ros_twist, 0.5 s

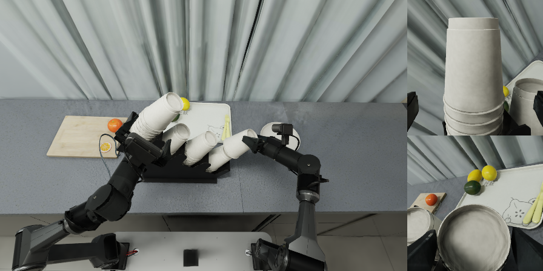R 336 -212 253, 69 62 -37, 40 -75 -52, 63. L 258 106 396, 96 -23 -14, -27 -74 -62, 103. Camera -82 -27 883, 56 -2 -83, 1 -100 3

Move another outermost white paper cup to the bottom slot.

right_twist: {linear: {x: 0.002, y: -0.002, z: 0.001}, angular: {x: 0.00, y: 0.00, z: 0.00}}
right_gripper: {position: 0.053}
left_twist: {linear: {x: 0.000, y: 0.000, z: -0.001}, angular: {x: 0.00, y: 0.00, z: 0.00}}
left_gripper: {position: 0.104}
